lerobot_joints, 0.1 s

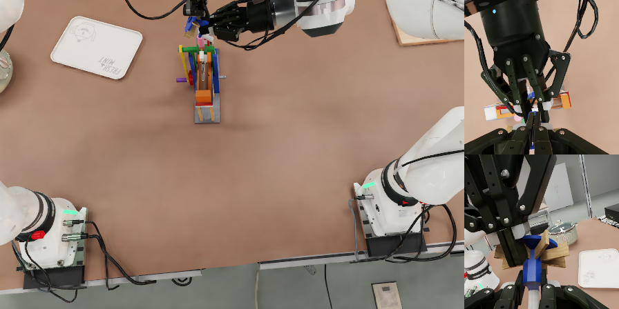R joints 46 -5 -4 -133 109 133 -115, 381 -1 392, 4 98 -22, 96 -10 -27, 23. L joints -48 8 -5 -89 -6 106 54, 378 -5 437, -1 -20 -98, -96 26 -4, 4. Camera -210 -24 1088, 33 -2 -94, -9 -100 -1
{"right_j1.pos": 45.7, "right_j2.pos": -5.4, "right_j3.pos": -4.1, "right_j4.pos": -133.2, "right_j5.pos": 109.1, "right_j6.pos": 132.6, "right_j7.pos": -115.3, "right_grip.pos": 26, "left_j1.pos": -48.3, "left_j2.pos": 8.4, "left_j3.pos": -4.6, "left_j4.pos": -88.9, "left_j5.pos": -5.9, "left_j6.pos": 106.1, "left_j7.pos": 53.8, "left_grip.pos": 5}

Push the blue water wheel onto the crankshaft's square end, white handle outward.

{"right_j1.pos": 45.6, "right_j2.pos": -5.5, "right_j3.pos": -4.1, "right_j4.pos": -133.2, "right_j5.pos": 109.0, "right_j6.pos": 132.6, "right_j7.pos": -115.3, "right_grip.pos": 0, "left_j1.pos": -48.4, "left_j2.pos": 8.3, "left_j3.pos": -4.5, "left_j4.pos": -89.1, "left_j5.pos": -5.2, "left_j6.pos": 106.1, "left_j7.pos": 53.6, "left_grip.pos": 22}
